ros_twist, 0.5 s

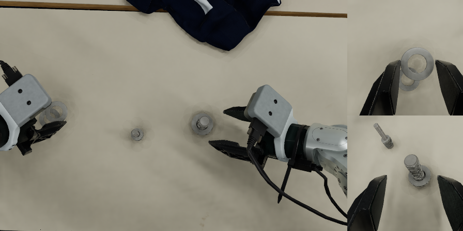R 300 -67 70, 25 82 -51, 82 -46 -34, 52. L 333 204 54, 32 -47 -82, -81 -58 2, 35. Camera 241 10 683, 13 0 -99, -3 -100 0

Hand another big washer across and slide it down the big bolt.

right_twist: {linear: {x: 0.004, y: -0.009, z: 0.047}, angular: {x: 0.52, y: 0.36, z: 0.00}}
right_gripper: {position: 0.053}
left_twist: {linear: {x: -0.037, y: -0.096, z: 0.088}, angular: {x: -0.52, y: -0.45, z: -0.28}}
left_gripper: {position: 0.000}
